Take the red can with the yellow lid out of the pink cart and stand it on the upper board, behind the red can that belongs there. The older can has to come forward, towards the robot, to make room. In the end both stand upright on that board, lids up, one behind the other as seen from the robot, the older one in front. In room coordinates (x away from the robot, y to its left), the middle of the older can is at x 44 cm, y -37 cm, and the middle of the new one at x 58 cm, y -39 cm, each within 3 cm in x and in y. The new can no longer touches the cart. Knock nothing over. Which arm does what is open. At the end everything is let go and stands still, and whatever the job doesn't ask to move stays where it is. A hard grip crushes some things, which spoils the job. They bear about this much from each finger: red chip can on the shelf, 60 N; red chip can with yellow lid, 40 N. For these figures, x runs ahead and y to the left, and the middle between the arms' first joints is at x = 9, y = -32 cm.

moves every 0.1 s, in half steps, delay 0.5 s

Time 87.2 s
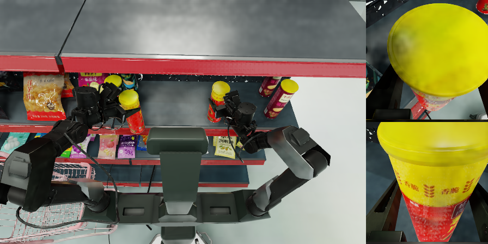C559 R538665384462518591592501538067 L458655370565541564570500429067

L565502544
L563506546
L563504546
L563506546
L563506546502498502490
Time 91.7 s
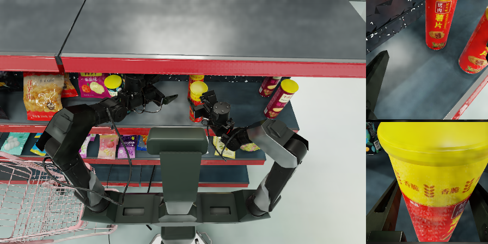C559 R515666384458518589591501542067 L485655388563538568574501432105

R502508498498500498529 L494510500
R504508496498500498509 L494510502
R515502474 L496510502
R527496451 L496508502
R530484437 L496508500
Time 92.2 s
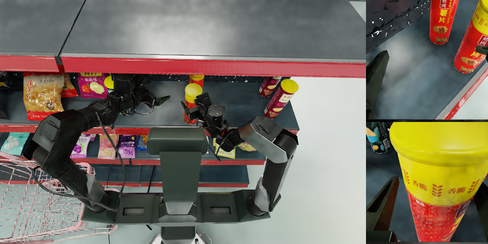C559 R511669384454516587589502546087 L479653385562537569574501433105

R530482437 L498504500
R529484441 L498504500
R517494462
R511492472
R511492476496500494500
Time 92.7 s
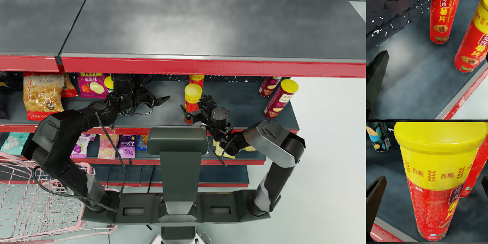C559 R515666377455515588589502546106 L479654384562538569574501433105

R511488476
R507486480
R506490484
R504494488
R504496490
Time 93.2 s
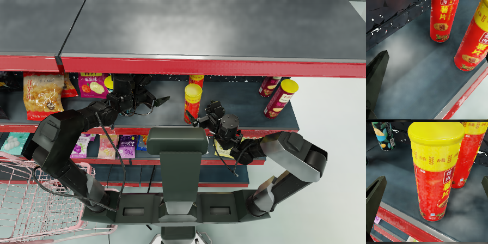C559 R519661368455516588589502546106 L479654384562538569574501433105

R504496490
R504494490
R504496490
R500500494
R498504498
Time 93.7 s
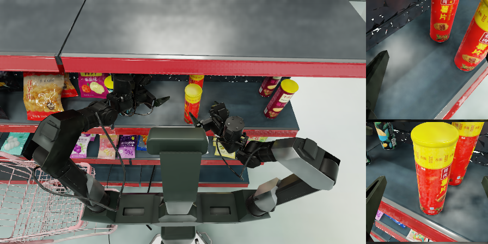C559 R521657364455517588589502546106 L479654384562539569574501433105

R498508500
R498508500
R498508500
R500506500
hold
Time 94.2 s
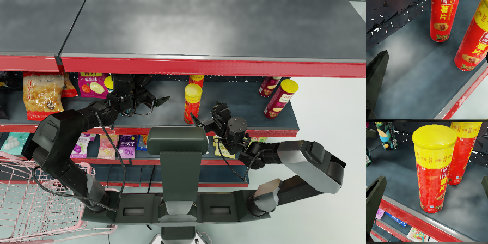C559 R522655362455516588589502546106 L479654384562539569574501433105

hold
hold
hold
hold
hold
hold
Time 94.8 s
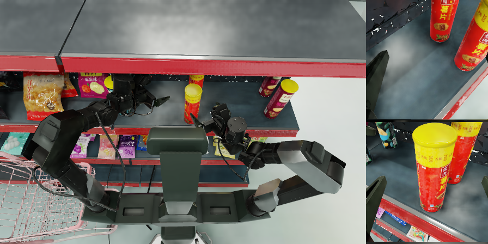C559 R522656362455517587589501546106 L479654384562539569574501433105

hold
hold
hold
hold
hold
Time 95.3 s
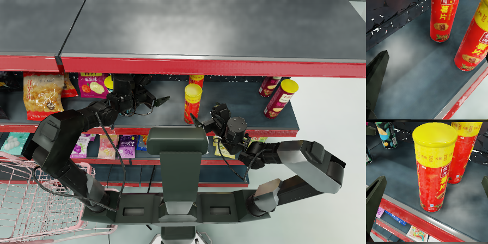C559 R522656362455517587589501546106 L479654384562539569574501433105

hold
hold
hold
hold
hold
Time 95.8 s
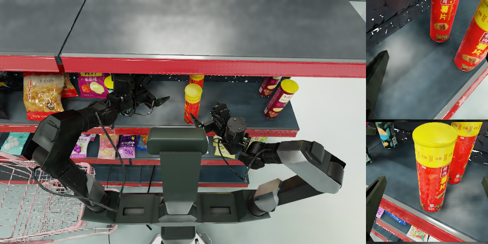C559 R522656362455517587589501546106 L479654384562539569574501433105

done
